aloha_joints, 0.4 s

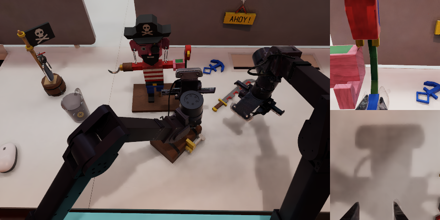R joints 1 114 95 -69 0 -131, 387 -298 63, -2 0 -100, 74 67 -1, 31. L joints -52 135 89 50 -54 3, 477 -73 143, 100 5 -2, 5 -100 2, 10. Camera -21 -14 690, 54 2 -84, 2 -100 -1
[-0.900, 2.365, 1.559, 0.876, -0.941, 0.044, 0.11, 0.013, 1.989, 1.660, -1.212, 0.001, -2.282, 0.35]

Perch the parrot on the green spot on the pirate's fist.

[-0.879, 2.319, 1.480, 0.935, -0.919, 0.037, 0.00, 0.013, 1.989, 1.659, -1.212, 0.001, -2.282, 0.36]
